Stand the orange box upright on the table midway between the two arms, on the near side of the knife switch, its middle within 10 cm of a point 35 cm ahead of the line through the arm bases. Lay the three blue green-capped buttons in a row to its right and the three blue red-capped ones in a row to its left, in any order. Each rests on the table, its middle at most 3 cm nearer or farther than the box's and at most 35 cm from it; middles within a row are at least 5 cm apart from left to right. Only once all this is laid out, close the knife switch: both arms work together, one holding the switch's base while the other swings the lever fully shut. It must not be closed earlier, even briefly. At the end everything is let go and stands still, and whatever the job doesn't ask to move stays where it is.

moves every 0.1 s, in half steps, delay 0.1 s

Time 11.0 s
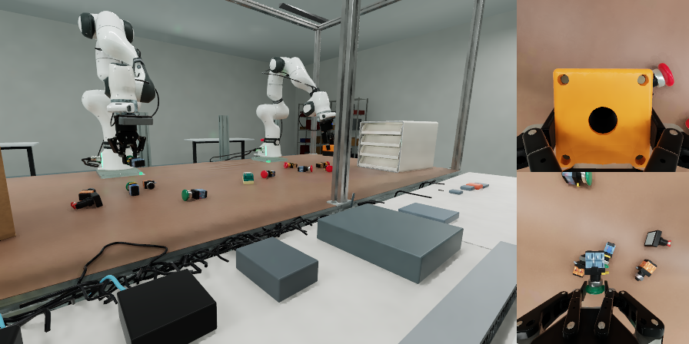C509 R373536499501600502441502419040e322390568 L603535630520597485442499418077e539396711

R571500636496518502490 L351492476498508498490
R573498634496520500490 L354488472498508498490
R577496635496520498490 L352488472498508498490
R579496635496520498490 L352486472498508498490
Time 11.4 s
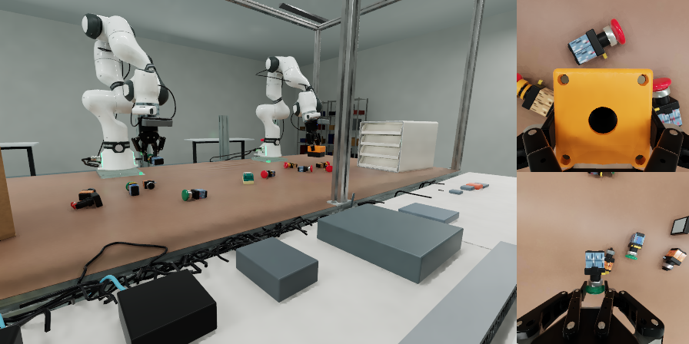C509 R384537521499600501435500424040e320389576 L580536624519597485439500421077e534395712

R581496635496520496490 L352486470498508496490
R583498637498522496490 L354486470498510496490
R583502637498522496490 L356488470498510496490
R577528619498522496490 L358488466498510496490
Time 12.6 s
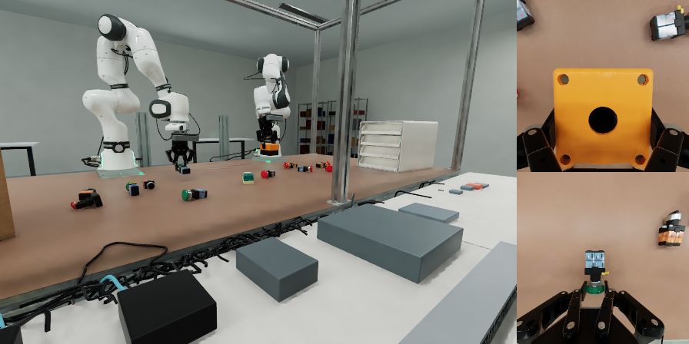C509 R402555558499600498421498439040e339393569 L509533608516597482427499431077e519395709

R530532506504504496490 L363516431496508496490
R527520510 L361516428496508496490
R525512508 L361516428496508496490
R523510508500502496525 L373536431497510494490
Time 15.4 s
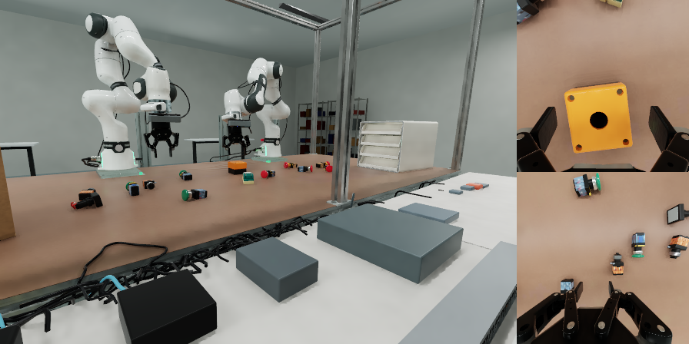C509 R395534518502600499416501445059e324390574 L470539586512597478408502460086e509409687

R468500405 L551456514520552502500
R468500405 L558468507520552502500
R468498405 L562474499518552503500
R468498405504496502500 L565480491518552503500
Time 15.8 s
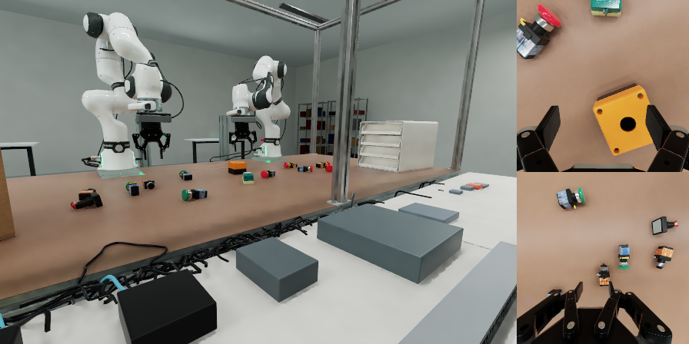C509 R391534503501600499416500446059e327391567 L479535584508598482401505485083e515407688

R468498405 L565482487520552504500
R470504405504498502500 L559490485520554504500
R470508405 L552496482520554506500
R473526417 L540508481519554508500
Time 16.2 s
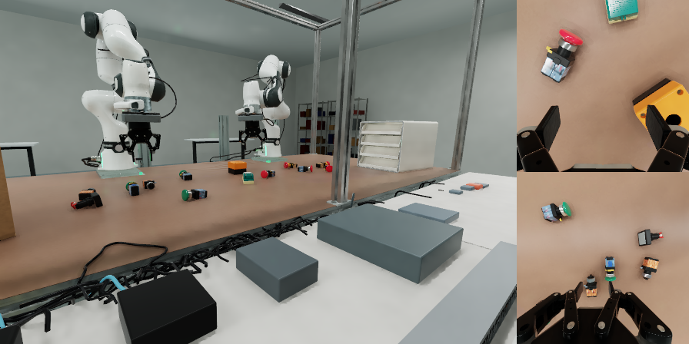C509 R387535489501600498415500448059e329392560 L492532580507599486401508512083e521407687

R476542428504496502500 L532516483519554508500
R484552451504496502500 L523530486519554508500
R492554469 L517540485521554510500
R499536484 L505544492519548510500
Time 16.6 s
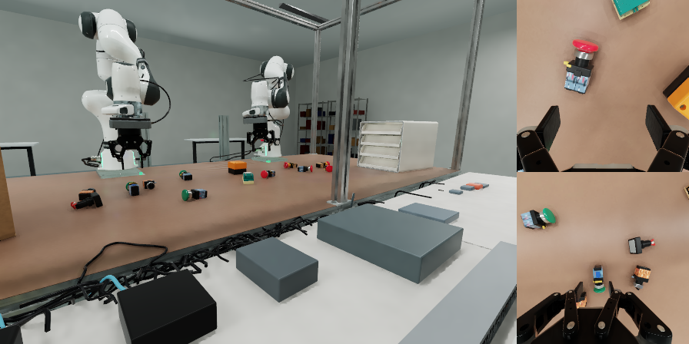C509 R383541478500600499414500449059e333396552 L502535576506600492408508537083e526411683

R501516492 L494546496517542509500
R500498496 L484530501511528509500
R500488496 L480512504509518509500
R498486498 L481498507507512509500
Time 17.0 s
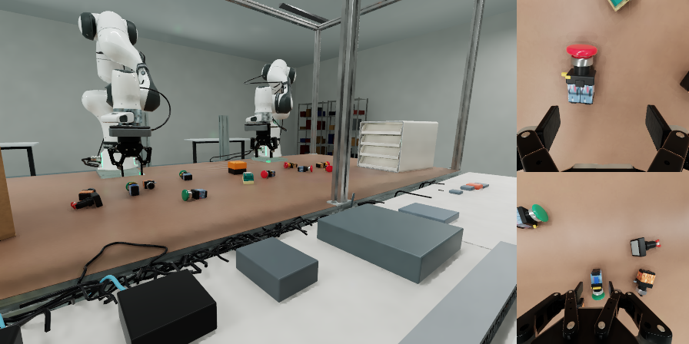C509 R383546477500600500414500449059e336398547 L504543574503600497415504553083e528417677

R496488500 L485488509505508506500
R496490504 L487486511505506506500
R498490506 L487488511505506506500
R499490508 L487488511505504506500
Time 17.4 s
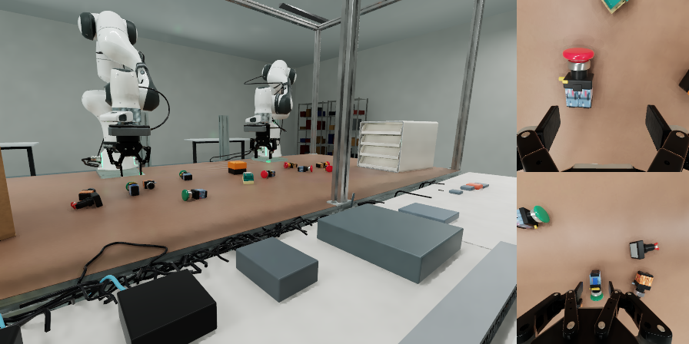C509 R383545476500600500415500447059e335398547 L503543574503600498417503555083e529418676

R499492510 L491492509504502504500
R497496512 L493496507
R497500512 L496498506
R495502510 L498498504
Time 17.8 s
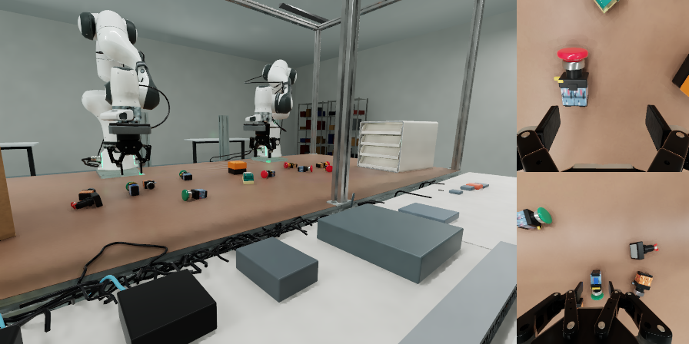C509 R383544476500600499416500446059e335397548 L502542575501600500418501557083e529417677

R498502506 L498498504
hold
hold
hold
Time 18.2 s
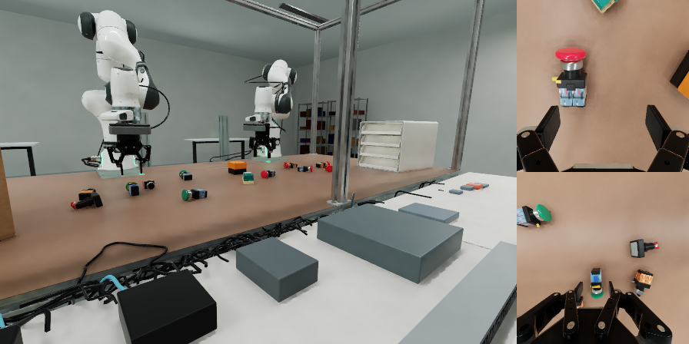C509 R383544477500600500416500446059e335397548 L501542575500600500417500556083e529417677

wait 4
L502498502
L504498502
L504498502
L504498502
L504500502
L504500502
L504502502
hold
hold
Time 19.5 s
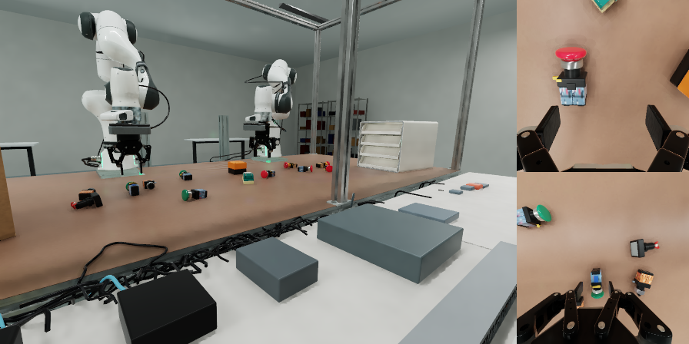C509 R383544477500600500415500447059e335397548 L502542575501600500417501556083e529417677

hold
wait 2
R504518500500496500500 L521510490500502502500
R506536502500490500500 L544520480
R506554502500488500500 L563538471500506502500
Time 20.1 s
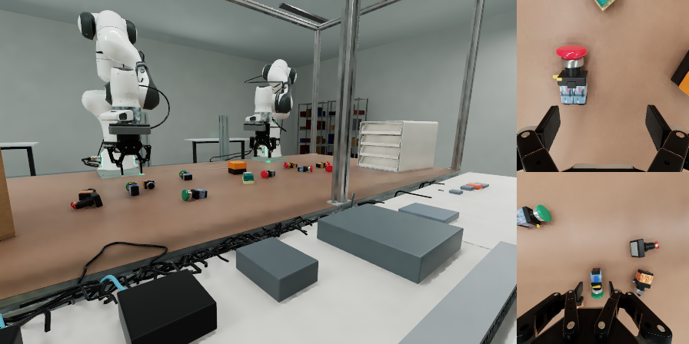C509 R383544477500600500416500446059e335397548 L503542575501600500417501556083e529417677

R506570502500488500500 L569550466498508502500
R504566498500490500500 L549550464498508504500
R504560496500492500500 L527562466498508506500
R504550494498494500500 L507566468500508504500
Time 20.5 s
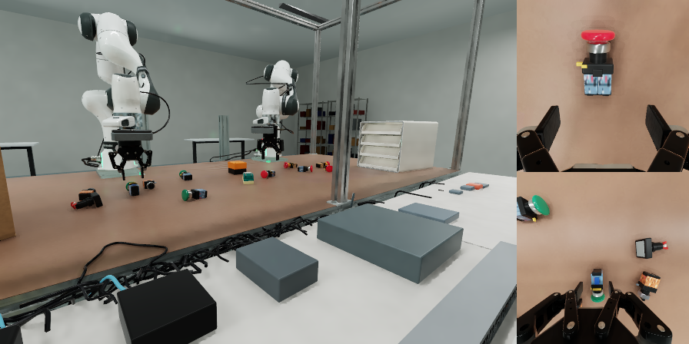C509 R383550479500600501417501444059e337399545 L513545575502600500418502557083e532418676

R505540490498494500500 L496566470498506504500
R505532490498494500500 L497554468498506504500
R505532490498494500500 L499550468498506502500
R505534490 L501544468498506500500
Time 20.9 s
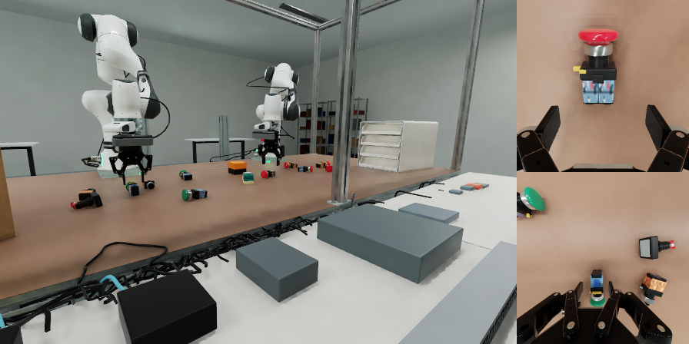C509 R383554479500600501418501443059e338401543 L513552575500600501418500557083e533421674

R505536490 L501542468496506500500
R505534490 L501536468496506500500
R505534490 L500536470496506500500
R505534490 L502536470496506498500
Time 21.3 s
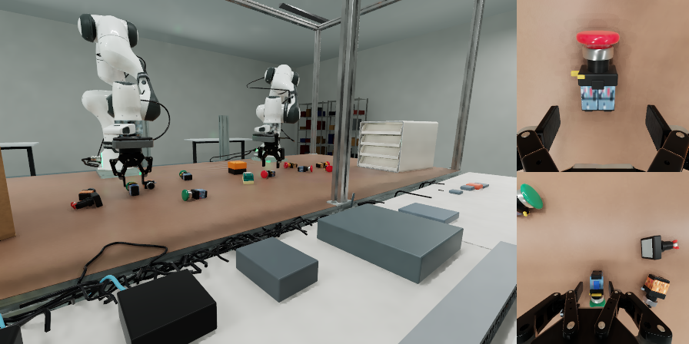C509 R383556479500600501418501443059e339402541 L513555574500600501418499557083e533423672

R505534488 L502538470496506498500
R505534488 L502540470496506498500
R505530488 L502536470498506498500
R505526488 L502530470498506498500
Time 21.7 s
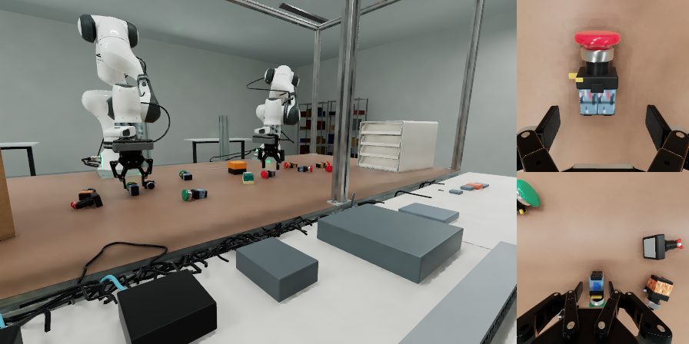C509 R383557479501600501418501443059e339402540 L513557575500600501418499557083e533424672

R505522486 L504526470496506498500
R507520487 L504522470496506498500
R505520488 L504522472496506498500
R503516490 L504522472496506498500
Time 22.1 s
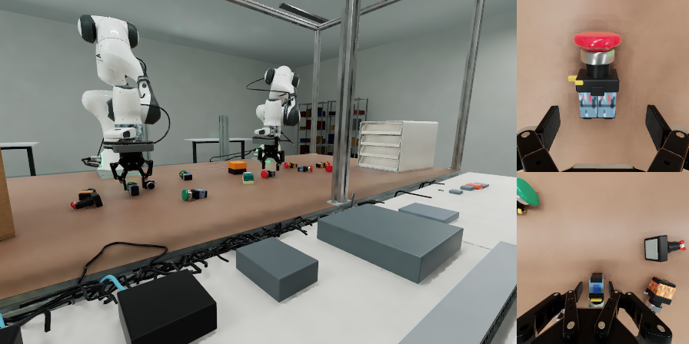C509 R384559479501600501418501443059e340403539 L513558574499600501418499557083e533425671

R500510494 L502520474498506498500
R498502496 L500516480
R498496498 L497510486
R496494500 L497502494
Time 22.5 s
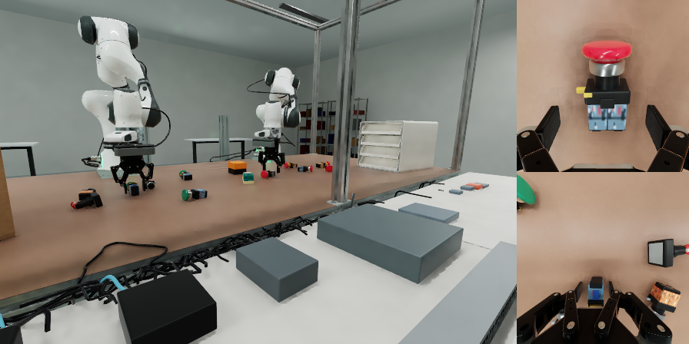C509 R384561477501600500419501441059e341405537 L513561571501600500419501559083e533428669

R496494502 L498496500
R496494502 L500492506
R498494504 L499492508
R498494504 L501492508
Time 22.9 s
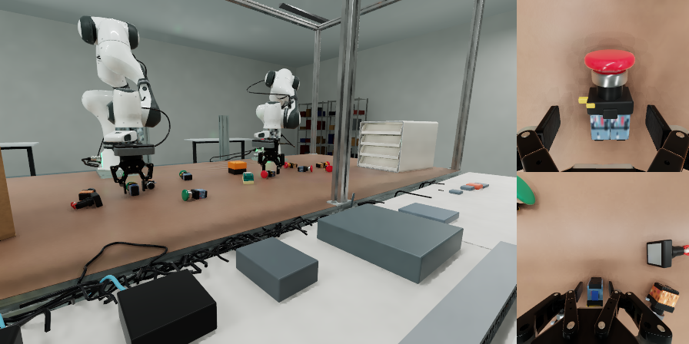C509 R384561477500600500419500441059e341405537 L513561570500600499420501560083e533430668

R498494504 L503492508
R498494504 L505492508
R498494504 L505492506
R498494504 L503492506
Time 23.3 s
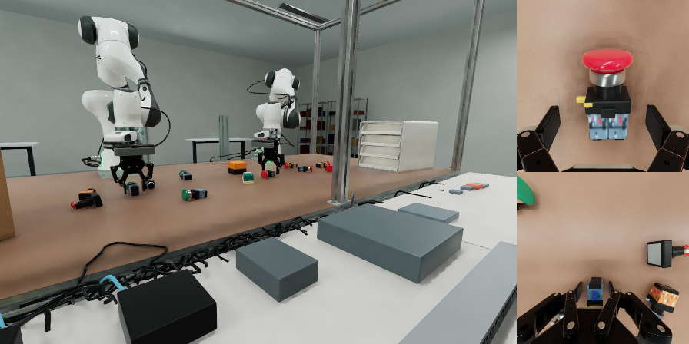C509 R384561477500600500419500441059e342405537 L513561570500600500420500560083e533430668

R498496504 L502494506
R496498506 L502496506
R496498506 L500498506
R496500506 L500500506
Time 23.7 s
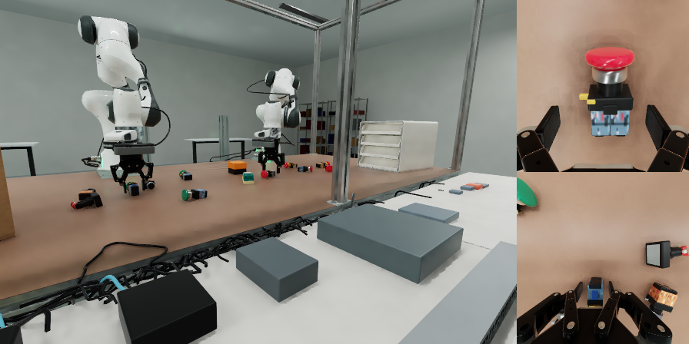C509 R384561477501600500419500441059e341405537 L513560570501600500420501560083e533429668

R498500504 L500502506
L500502506
L500500504
hold
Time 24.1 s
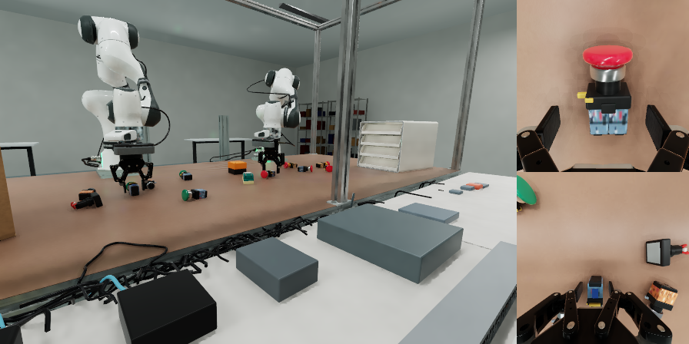C509 R384561478500600500419500441059e341404538 L513561571501600500420500560083e533429668

hold
hold
hold
hold
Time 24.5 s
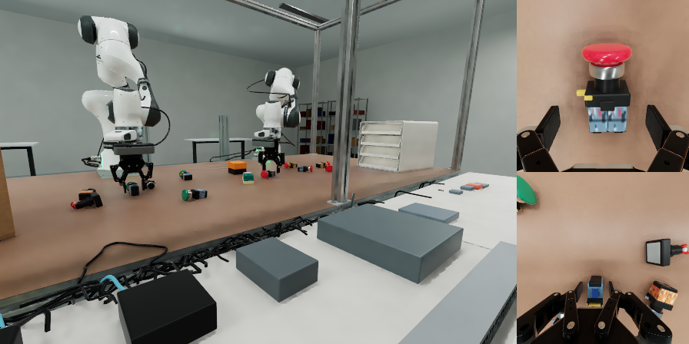C509 R384561478500600500419500441059e341404538 L513560571501600500420500560083e533429669

hold
R500500500500500500460 L498502498498500502460
R500500500500500500460 L498502498498500502460
R500500500500500500460 L500502500498500502460
R500500500500500500463 L500502500500500500460
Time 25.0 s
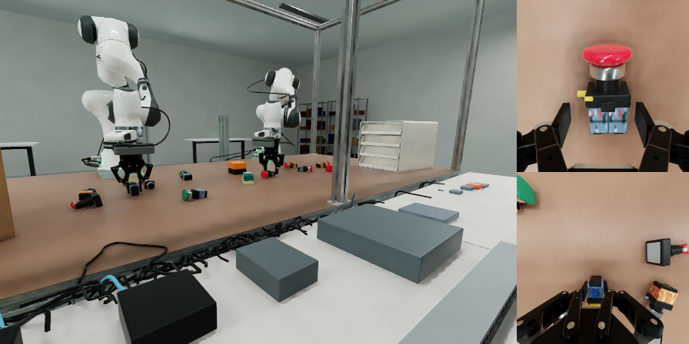C509 R384561478500600500419500441034e341404538 L513560571501600500420501560057e534428669

R502500500500500500471 L500500500500500500460
R502500500500500500471 L498498500500500500460
R502500500500500500471 L498498500500500500464
L498498500500500500464
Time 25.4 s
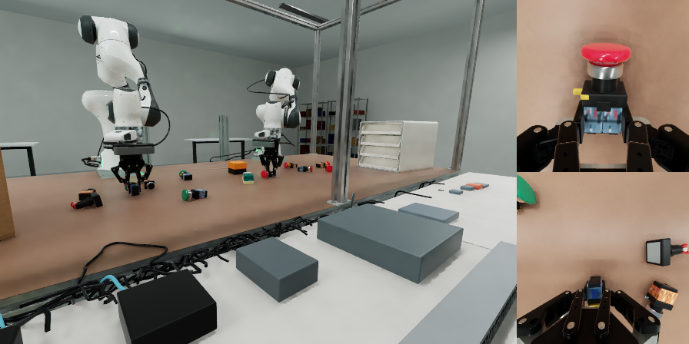C509 R384561478500600500419500441030e341404538 L513561571500600499420501560036e534428669

L500498500500500500464
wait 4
R500474498 L500474500
R500450498 L500450500
R500420500 L500424502502494500490
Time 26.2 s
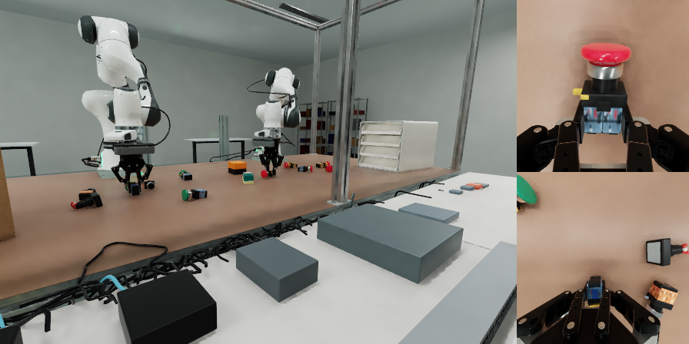C509 R384560478500600500419500441030e341404539 L513559570500600499420501560036e534428669

R502400500 L499408508502488500490
R516386525 L492404519504470502490
R528380552 L483408531504454504490
R550412594 L470426548504444504490
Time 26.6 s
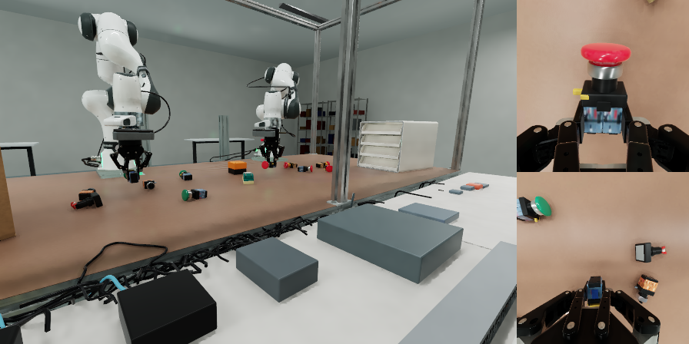C509 R384546478499600500419499441030e336399547 L513547570501600498416502555035e533422674

R564442624 L461442559504442504490
R573474642 L450462576504440502490
R574494647 L441476587502438502490
R573502642 L436488595502438502490
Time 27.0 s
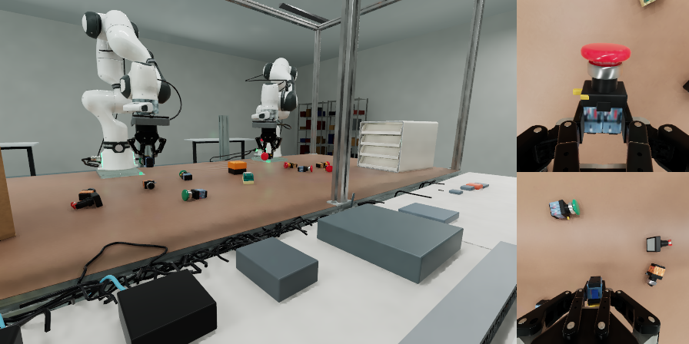C509 R394537494499600500419499441030e332393559 L509538577501600499405501531035e530413680

R575502635 L434494599500438502490
R578500631 L438496599500438502490
R580498629 L438494597498438502490
R582496629500500494490 L440494595498438502490
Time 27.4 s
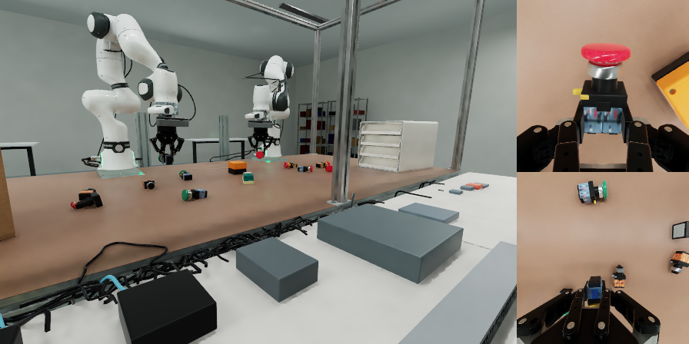C509 R405537515497600500420498441030e333392565 L499538591501600500400501502035e525407688

R582496631500500494490 L440494593498438502490
R582496631500500494490 L445502584498436502490
R584498631500500494490 L450510574498436502490
R586502629500500494490 L459530557498436504490
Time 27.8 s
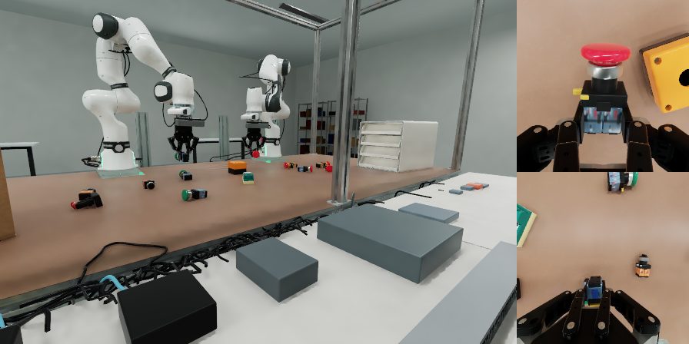C509 R415537535498600500420498440030e335392569 L490539605502600500404502474035e520402695

R592506628 L466546543498438504490
R586536607 L476562524498446504490
R579568589 L485574509498456504490
R562598555506500497490 L488580495500470502490
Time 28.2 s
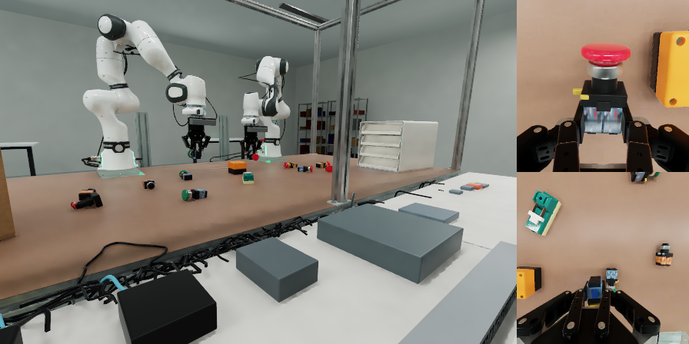C509 R424537554499600497420497440030e338393571 L486545614501600500414501448035e518401697

R550616532508500497490 L489586485500482502490
R539612515508500499490 L490578481500490500490
R534600505506500498490 L490570477498494500490
R532580503506500497490 L490548475
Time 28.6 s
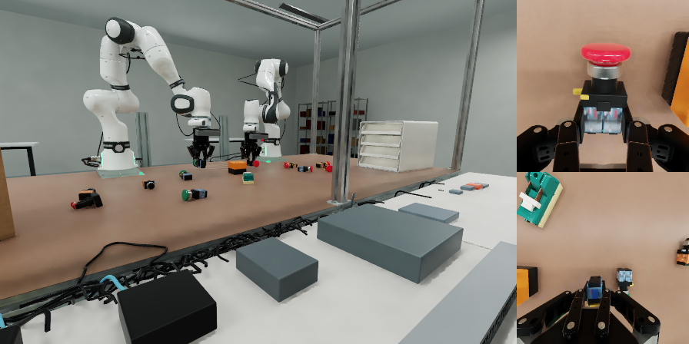C509 R427550559498600498420497440030e349398565 L486555616500600500419500441035e517404692

R532564505504500496490 L490530473
R530542506 L492518471
R528526506 L492512469
R526516506 L492510473498498498525
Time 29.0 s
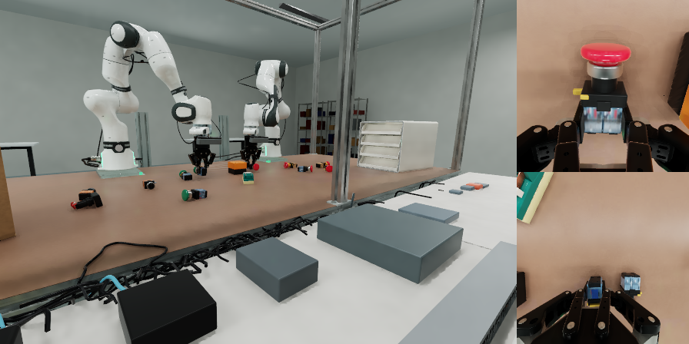C509 R428558559498600499420497440030e355402561 L485558615499600500420499440035e516406689

R524512504 L493512483500498498525
R520512502502500496526 L497510492502498500525
R512512501502500498526 L500506500502500500518
R506508500502500498526 L504484504502500500505
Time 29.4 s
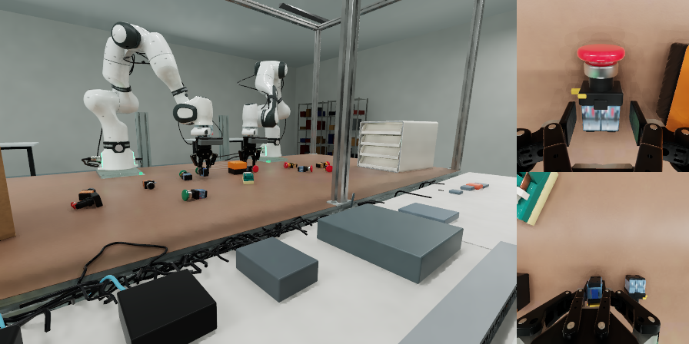C509 R431559560500600499420499440035e357403561 L484560612500600499420499440058e515408687

R502504500502500500515 L503462506
R498474500 L503436506
R498444500 L503414508
R496408500500506500500 L507392513502494500500
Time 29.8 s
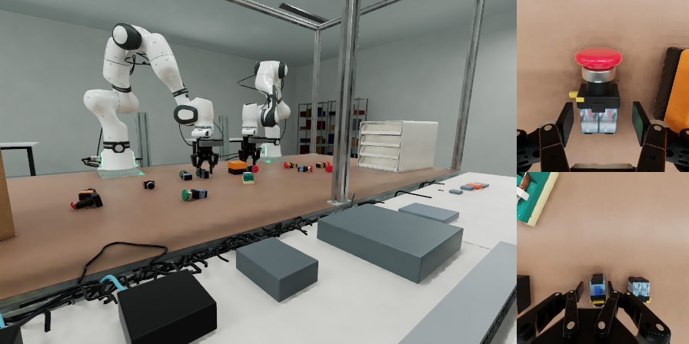C509 R432559560500600500420500440056e357403560 L484558610501600499420500440060e515407688

R488378499500512502500 L510378519502490502500
R486366481500526502511 L532378523502482502523
R481364464500538502511 L552384524502476504523
R483392432500548502510 L580412527502474504523
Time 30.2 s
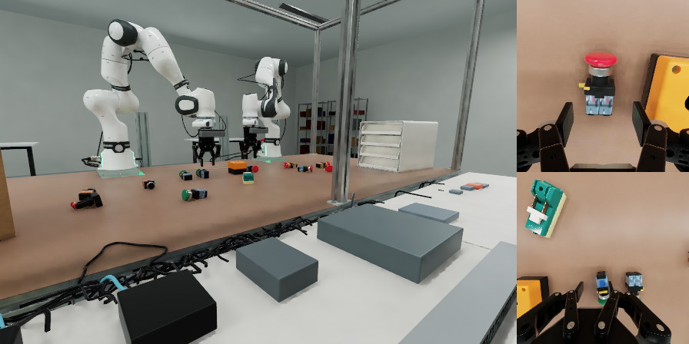C509 R435547558501600500415501448062e351399564 L487544608502600499423501436067e517402695

R487420409500554502500 L600440530502474506509
R495454385502556502500 L612466533502474506500
R503478370504558502500 L613482535502478506500
R509490362506558502500 L612488533502480506500
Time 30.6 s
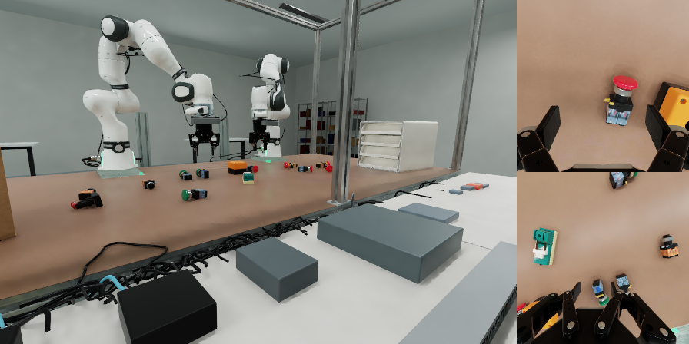C509 R435535543502600497404501471067e344395565 L501536607503600499433501426083e520398702

R517498363508558503500 L606486529502482506500
R523502363508556503500 L604484527500482506500
R527504366508556503500 L602482524500482506500
R527504366508556503500 L600482524499482508500
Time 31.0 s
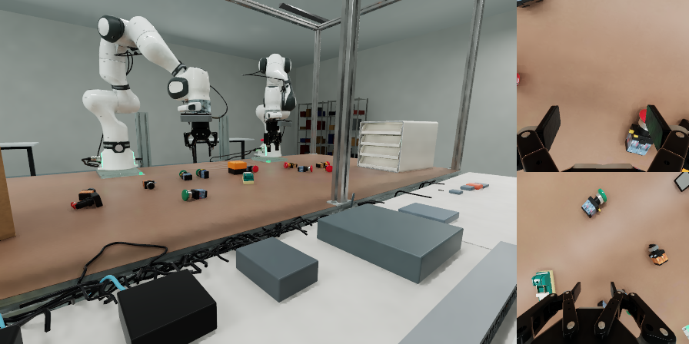C509 R437534520502600497400502500067e346398559 L520537607503600500442502419083e524398702

R529502364508556503500 L600482524499482508500
R529502364508556503500 L601482522497482508500
R531500362508556501500 L599482520497482508500
R533502366508558501500 L597484516497480508500
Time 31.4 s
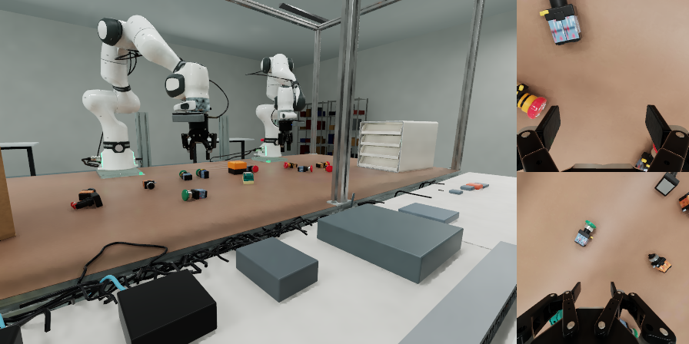C509 R440534498501600496404502528067e352404550 L537537608503600501451502413083e528398703

R533504370510558499500 L596488510497480508500
R531518386510558499500 L588508505497478508500
R532530400510556499500 L578530502497478508500
R528550432508550499500 L550550500497480508500
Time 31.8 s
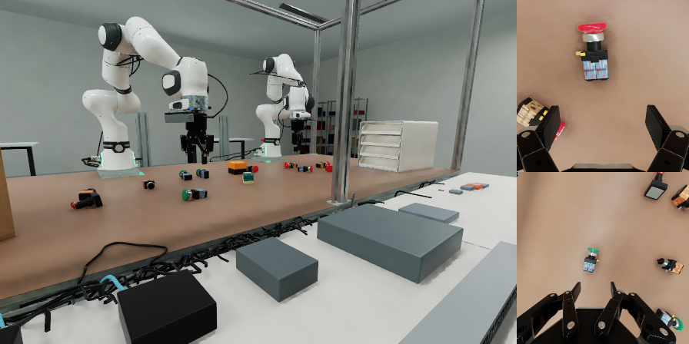C509 R443536477500600496416502555067e358412541 L554536610504600500461502408083e531398702

R523564460508544499500 L524562496497484508500
R519548486508530499500 L502550494497490508500
R516526501508518497500 L493530493497492508500
R515502507506508497500 L491510493497494508500
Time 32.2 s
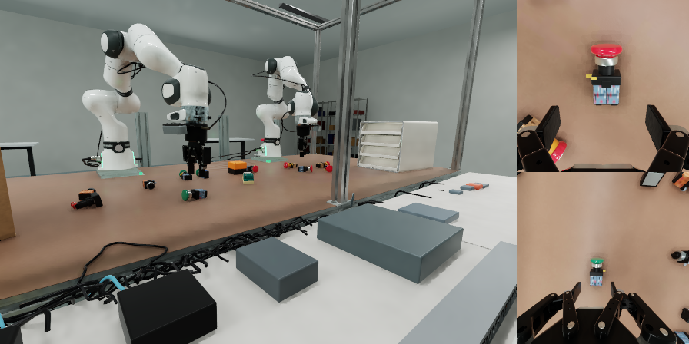C509 R444545468498600498429500571067e363420536 L560544610503600501467502406083e534401698

R513488509506504495500 L491496493498496506500
R511484511506504497500 L490492495498496506500
R509486511506504497500 L488494499498496506500
R503488510 L488496503498498506500
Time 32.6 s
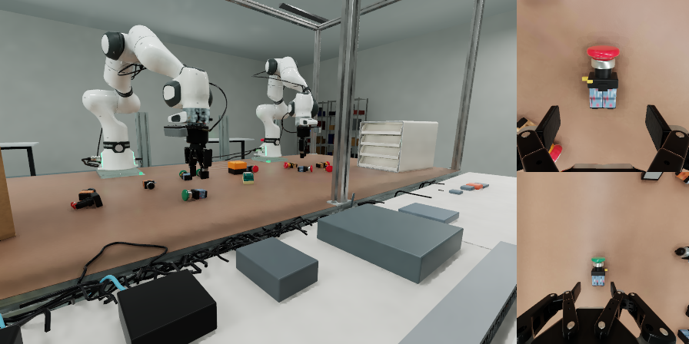C509 R446546468500600498431501572067e364421535 L560545609502600500468501405083e534402696

R497492510 L490496503
R495494508 L492496505
R494494505 L496496506
R496494504 L498496506
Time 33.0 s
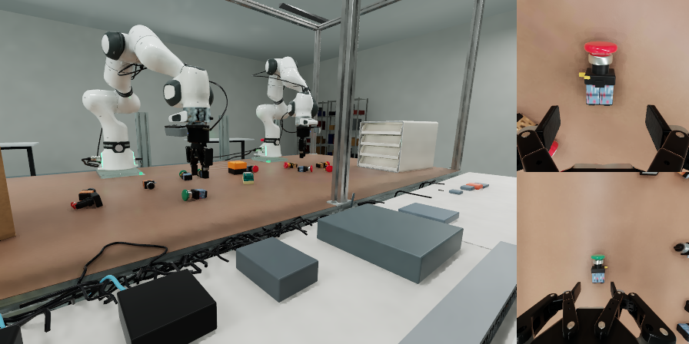C509 R446545469500600500432500573067e364421535 L559545609500600500470500405083e534402696

R496496502 L500496506
R496498502 L502496506
L502496506
L500496506
